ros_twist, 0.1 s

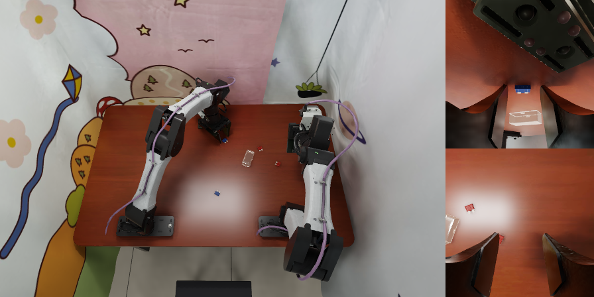R 267 -292 146, 75 0 -66, 0 -100 0, 54. L 364 -19 14, -10 -10 -99, 70 -71 1, 39. Camera -179 -43 970, 46 2 -89, 1 -100 -2

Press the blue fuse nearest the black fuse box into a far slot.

right_twist: {linear: {x: 0.000, y: 0.000, z: 0.000}, angular: {x: 0.00, y: 0.00, z: 0.00}}
right_gripper: {position: 0.054}
left_twist: {linear: {x: -0.001, y: 0.003, z: -0.003}, angular: {x: 0.00, y: 0.00, z: 0.00}}
left_gripper: {position: 0.040}
